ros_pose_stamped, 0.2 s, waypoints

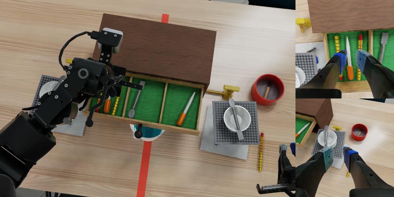R 224 -270 251, 83 23 -51, 26 -97 0, 13. L 345 98 152, 37 -3 -93, -11 -99 -1, 14. Camera 66 -31 899, 31 5 -95, 16 -99 0
right_pose: {position: {x: 0.2241, y: -0.2700, z: 0.2511}, orientation: {x: -0.861, y: -0.115, z: -0.492, w: 0.065}}
right_gripper: {position: 0.0134}
left_pose: {position: {x: 0.3447, y: 0.0983, z: 0.1517}, orientation: {x: 0.981, y: -0.054, z: 0.187, w: 0.007}}
left_gripper: {position: 0.0137}

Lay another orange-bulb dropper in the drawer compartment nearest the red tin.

right_gripper: {position: 0.0129}
left_pose: {position: {x: 0.3415, y: 0.0998, z: 0.1228}, orientation: {x: 0.983, y: -0.054, z: 0.173, w: 0.011}}
left_gripper: {position: 0.0132}
